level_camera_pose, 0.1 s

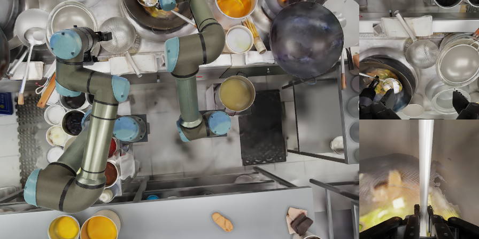R -43 1295 715, 1 100 0, -62 0 -79, 12. L -303 896 373, -4 88 47, -100 -1 -6, 87. Camera 1470, 4 100 4, 100 -4 0
R489824429501600500438500421012 L424724343496588547400499494087

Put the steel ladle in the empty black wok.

R492812428501600500436500423000
